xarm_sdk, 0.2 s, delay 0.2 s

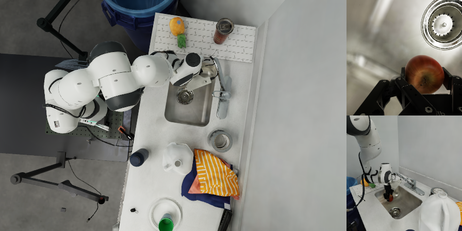R 539 236 -67, 3 1 -100, -91 -42 -3, 62. Camera 468 -71 1131, -2 6 -100, 100 7 -1
arm.set_servo_cartesian([539.0, 236.5, -67.3, -178.2, -0.2, -64.9])
arm.set_gripper_position(605)

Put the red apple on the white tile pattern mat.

arm.set_servo_cartesian([523.4, 228.3, 28.8, -180.1, -0.1, -65.0])
arm.set_gripper_position(219)
